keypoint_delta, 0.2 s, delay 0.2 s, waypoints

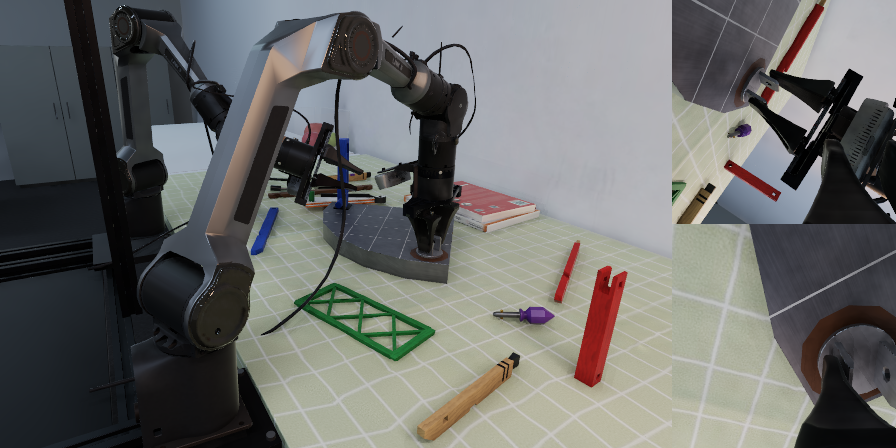R 157 279 688, 3 100 3, 68 -4 73, 32. L 30 189 743, 94 32 -12, 34 -87 35, 23. Camera 337, 0 34 94, 100 0 0

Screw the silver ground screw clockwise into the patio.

R500500500505500506495500495 L500501499499499502500499502
